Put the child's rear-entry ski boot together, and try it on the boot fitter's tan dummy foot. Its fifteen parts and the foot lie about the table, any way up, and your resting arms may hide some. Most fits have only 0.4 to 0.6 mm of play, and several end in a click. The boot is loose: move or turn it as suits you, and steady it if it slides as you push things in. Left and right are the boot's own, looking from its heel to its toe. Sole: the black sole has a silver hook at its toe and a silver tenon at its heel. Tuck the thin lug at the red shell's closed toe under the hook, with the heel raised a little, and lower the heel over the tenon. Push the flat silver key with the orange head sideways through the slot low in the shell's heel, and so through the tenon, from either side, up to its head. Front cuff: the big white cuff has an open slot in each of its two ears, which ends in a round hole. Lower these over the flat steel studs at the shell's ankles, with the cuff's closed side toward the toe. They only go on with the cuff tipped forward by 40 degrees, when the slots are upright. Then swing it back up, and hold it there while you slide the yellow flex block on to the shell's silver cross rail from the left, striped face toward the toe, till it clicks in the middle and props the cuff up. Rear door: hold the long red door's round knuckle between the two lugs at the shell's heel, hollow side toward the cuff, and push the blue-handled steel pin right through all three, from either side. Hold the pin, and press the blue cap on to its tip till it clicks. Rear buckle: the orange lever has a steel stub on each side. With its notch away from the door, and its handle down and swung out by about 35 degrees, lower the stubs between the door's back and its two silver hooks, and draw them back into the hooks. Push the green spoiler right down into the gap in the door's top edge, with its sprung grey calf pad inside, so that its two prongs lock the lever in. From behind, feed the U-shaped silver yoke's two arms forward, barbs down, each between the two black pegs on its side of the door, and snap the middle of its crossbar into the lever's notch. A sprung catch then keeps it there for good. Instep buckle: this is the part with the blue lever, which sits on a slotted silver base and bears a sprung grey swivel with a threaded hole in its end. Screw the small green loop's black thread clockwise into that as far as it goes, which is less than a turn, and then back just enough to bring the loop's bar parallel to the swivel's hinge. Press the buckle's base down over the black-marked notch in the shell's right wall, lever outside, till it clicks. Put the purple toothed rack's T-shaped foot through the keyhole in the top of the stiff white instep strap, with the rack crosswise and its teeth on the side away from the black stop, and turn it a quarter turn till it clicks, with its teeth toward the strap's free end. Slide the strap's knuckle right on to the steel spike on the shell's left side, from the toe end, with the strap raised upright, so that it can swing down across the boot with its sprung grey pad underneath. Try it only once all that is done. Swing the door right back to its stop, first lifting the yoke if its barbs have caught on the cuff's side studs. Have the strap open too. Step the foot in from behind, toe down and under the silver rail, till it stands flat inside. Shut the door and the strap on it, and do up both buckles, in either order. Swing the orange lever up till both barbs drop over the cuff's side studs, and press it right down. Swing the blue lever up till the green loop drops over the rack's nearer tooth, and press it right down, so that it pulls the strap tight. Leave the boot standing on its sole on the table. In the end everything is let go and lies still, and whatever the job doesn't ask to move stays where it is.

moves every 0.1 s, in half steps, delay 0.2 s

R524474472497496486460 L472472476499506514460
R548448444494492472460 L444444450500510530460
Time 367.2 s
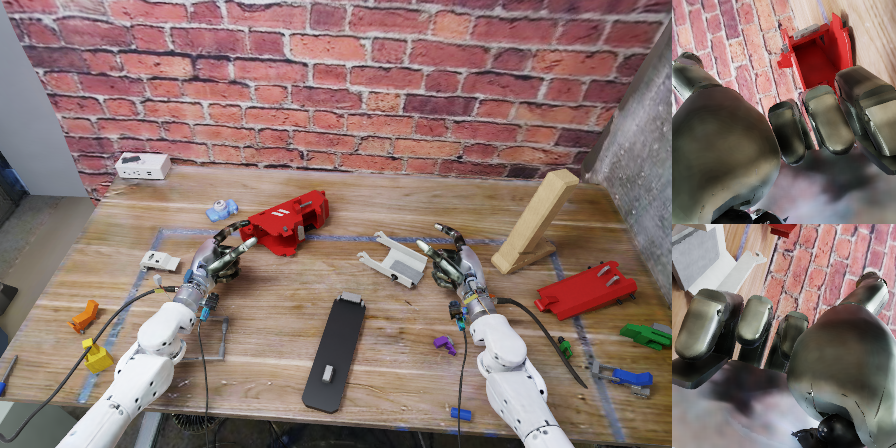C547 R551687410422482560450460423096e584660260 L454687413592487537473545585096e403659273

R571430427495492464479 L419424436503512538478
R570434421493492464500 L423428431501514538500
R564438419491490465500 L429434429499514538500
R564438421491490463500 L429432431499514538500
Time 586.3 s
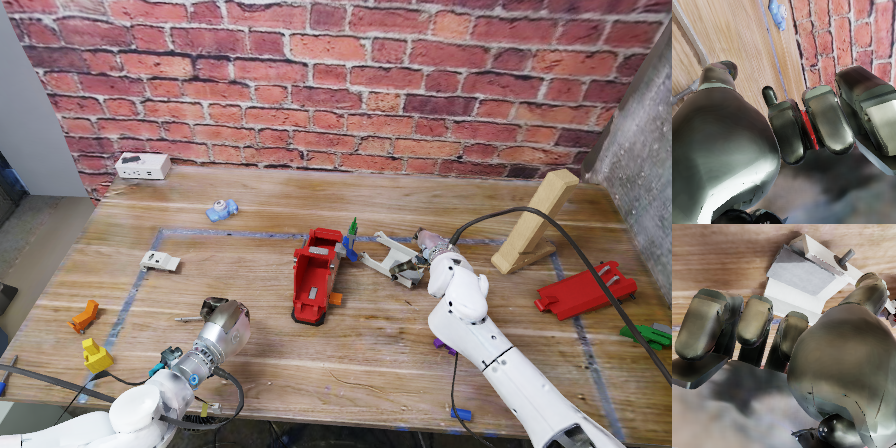C547 R543706410459587528443499418093e581652282 L436698369446547570567475569035e370622270

R502498502 L438500478493464486500
L438498478493464488500
L440498480491466487500
L439498482493466486500
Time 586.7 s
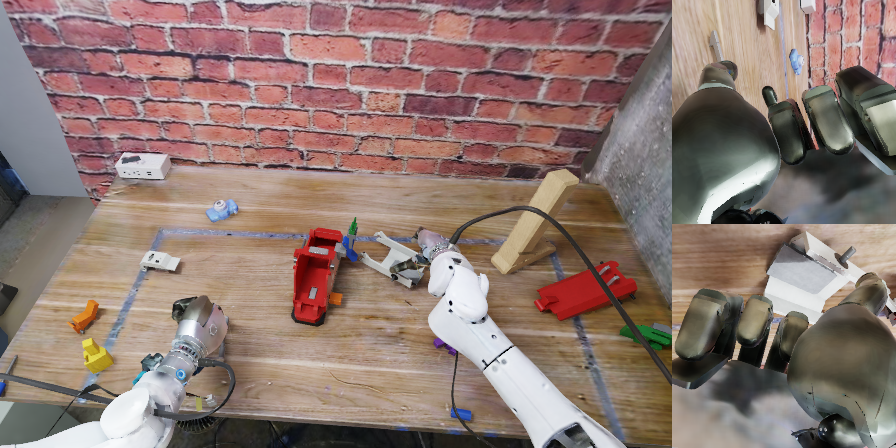C547 R543705411459587528443500418093e581652282 L424698366436555554548473584035e370622268

L437494485493464488500
L439498482493464488500
L439494484493466488500
L437492487493466486500
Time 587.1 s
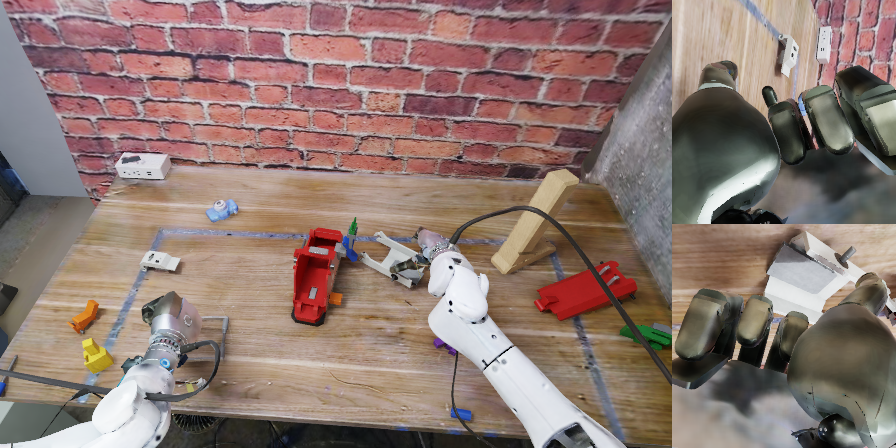C547 R543705411459587528443500418093e581652282 L411698362430563533522475594035e369620268

L437488489495464488500
L437488491495464488500
L466492497497480492500
L468490498500482494500
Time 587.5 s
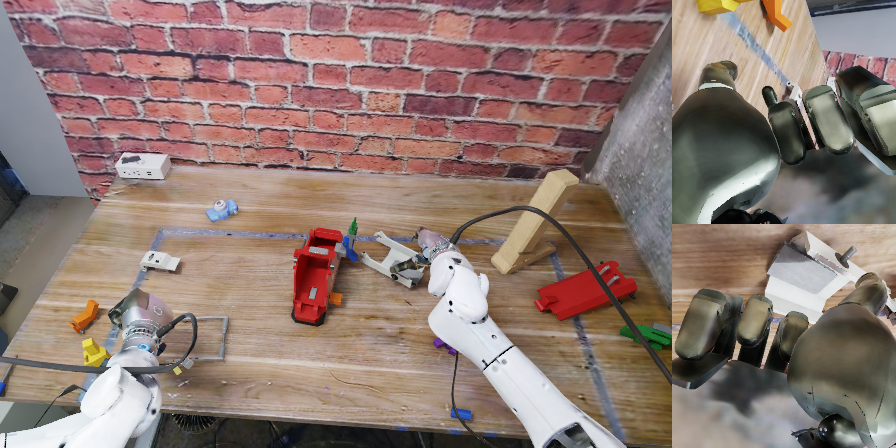C547 R543705411459587528443500418093e581652282 L399697358431571511495480598035e369618269

L464494495497480492500
L460494495496478494500
L474492500500488498500
L480494501500490498500
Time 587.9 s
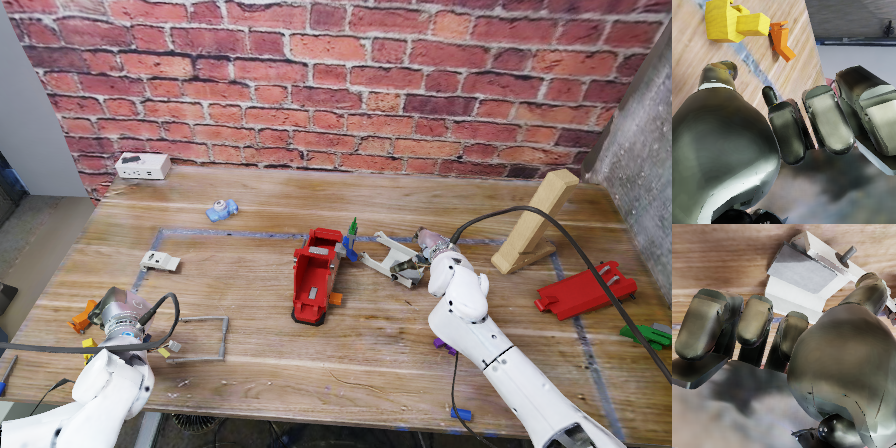C547 R543705411459587528443500418093e581652282 L392696357433574500481483597035e368616269

L478498498498488496500
L476496498498488496500e499500492
L480496499500490498500e499502492
L481502493498492498500
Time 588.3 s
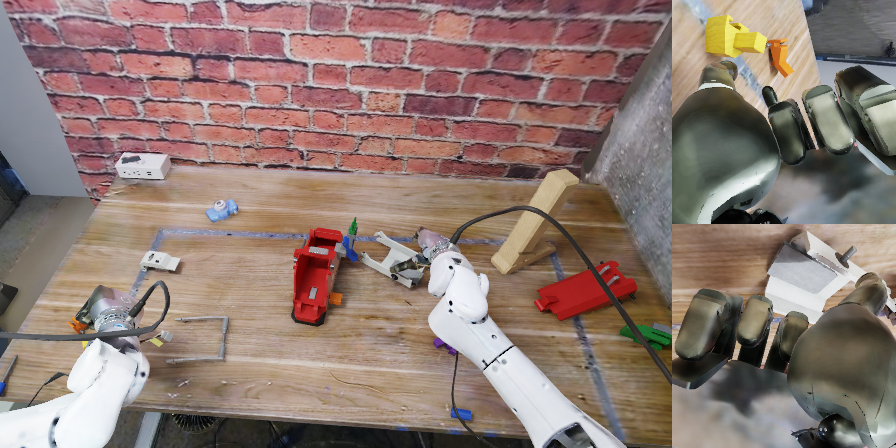C547 R543705411459587528443500418093e581652282 L388695357436576495474485595035e368615270

L483506491498492498500
L482500497500492498500
L484498499498494498500
L490498501
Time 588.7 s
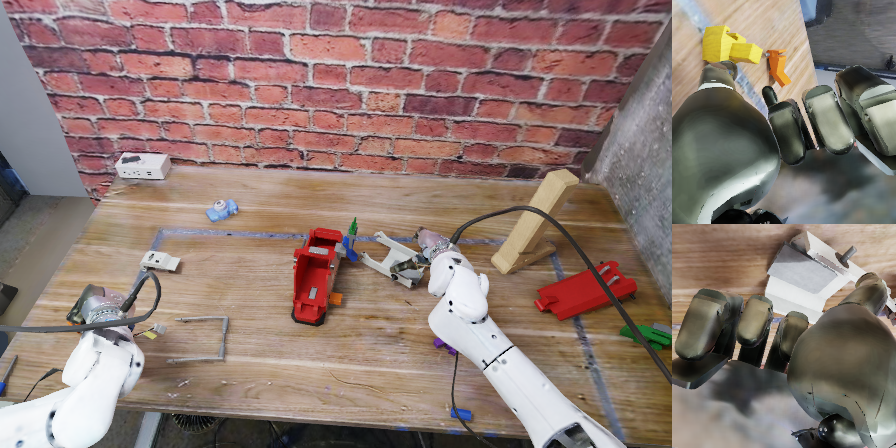C547 R543705411459587528443500418093e581652282 L385696356437577490468486594035e368615269

L496496504
hold
hold
hold
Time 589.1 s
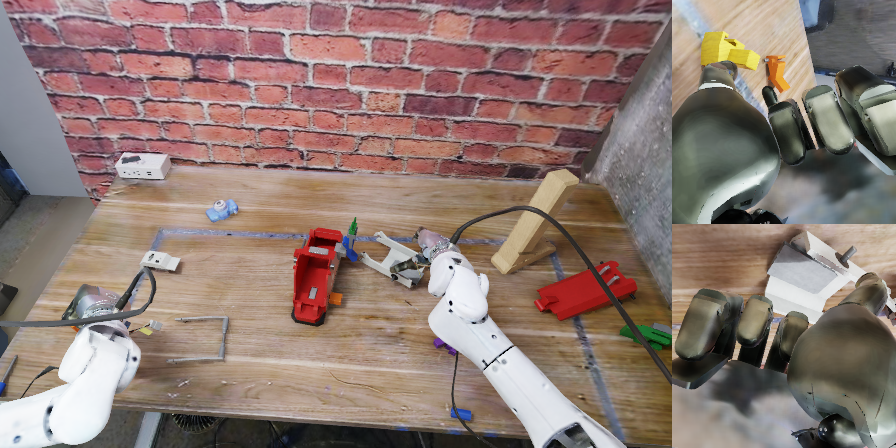C547 R543705411459587528443500418093e581652282 L384695356438578488466487593035e368614269

R496512504
R492524507
R484530507 L486512501
R480526507 L478522502502502500500
R482518507 L474526498
R484514505 L477524492
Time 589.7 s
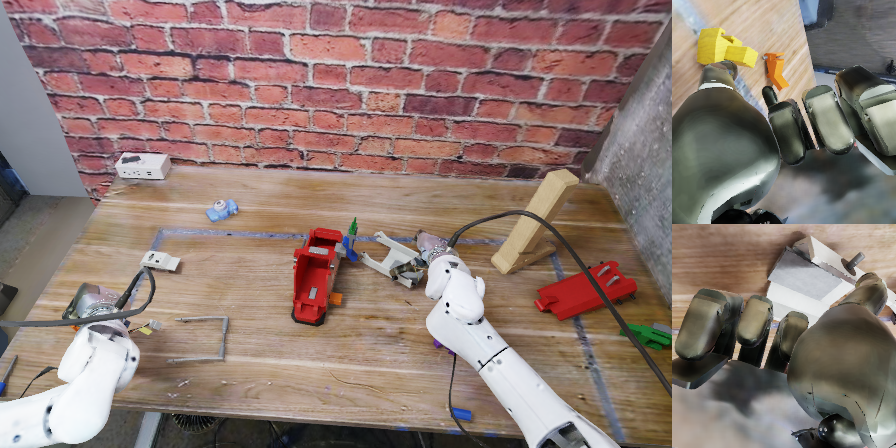C547 R543710412460587529442500418093e579653283 L383697357438578491468486594035e368614269

R486510505 L481520493
R486510505 L485518493
R488508505 L487516493
R486508503 L488516495
